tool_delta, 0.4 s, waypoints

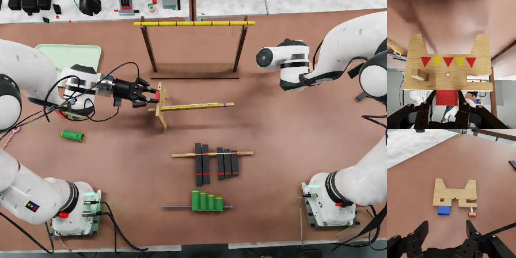R 450 946 691, 59 70 41, 61 -5 -79, 72. L -177 871 481, 92 39 -3, 3 2 100, 40. Camera 1039, -2 93 36, 100 2 0

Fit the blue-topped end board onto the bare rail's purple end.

R510487556500496510501 L508484502497500503460
